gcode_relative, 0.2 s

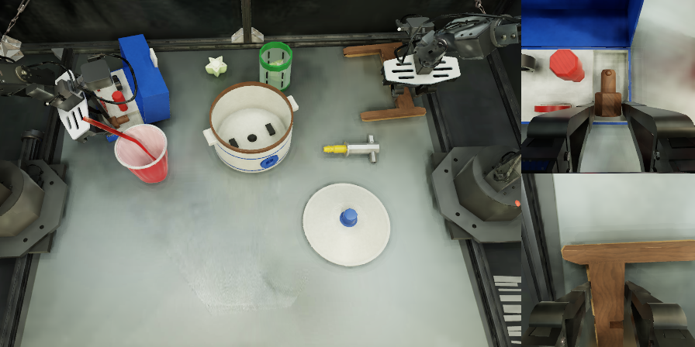R 242 -348 27, 21 2 -98, -4 100 1, 34. L 185 302 31, 19 -44 -88, -92 -40 0, 26. Camera -317 -14 778, 44 -1 -90, -3 -100 0

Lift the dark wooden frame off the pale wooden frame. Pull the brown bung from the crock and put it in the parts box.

T1 G91 G1 X0.0 Y0.0 Z0.0 A0.0 B0.0 C0.0 S0.0
T2 G91 G1 X0.3 Y0.0 Z-0.1 A0.0 B0.0 C0.0 S0.0
